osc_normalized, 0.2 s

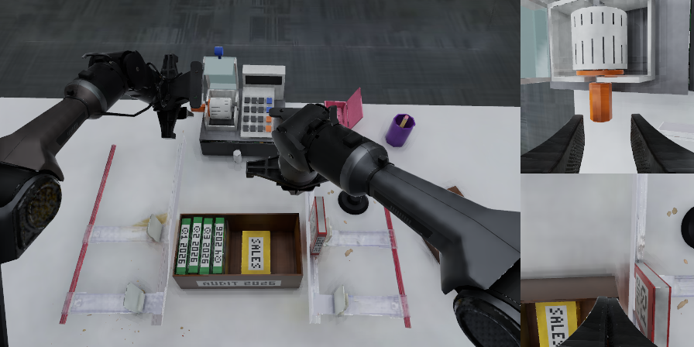R 331 -99 152, 16 -1 -99, -3 -100 0, 0. L 548 112 123, 47 -28 -84, -87 3 -50, 32. Camera 13 -38 692, 54 0 -84, 0 -100 0

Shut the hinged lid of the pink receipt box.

[0.123, -0.102, 0.012, -0.004, -0.035, -0.009, 1.00, 0.000, 0.000, 0.000, 0.000, 0.000, 0.000, 0.35]
